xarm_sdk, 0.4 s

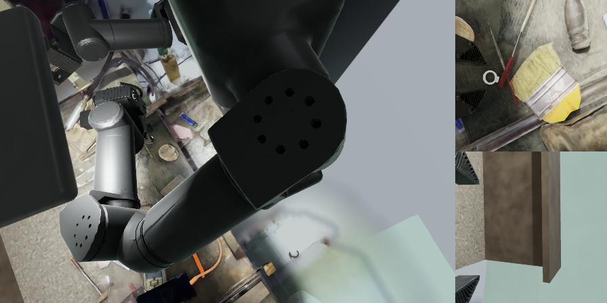R 582 -228 224, 94 14 -30, 15 -99 1, 108. L 250 -88 37, 0 0 -100, -18 -98 0, 32. Camera 108 278 788, -11 -27 -96, -92 38 0
right.set_servo_cartesian([582.0, -227.9, 224.2, 178.3, -72.5, 10.2])
right.set_gripper_position(850)
left.set_servo_cartesian([249.7, -88.1, 36.9, 179.9, 0.2, -10.4])
left.set_gripper_position(251)

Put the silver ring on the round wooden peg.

left.set_servo_cartesian([251.2, -88.7, 34.8, 179.8, 0.0, -10.3])
left.set_gripper_position(263)
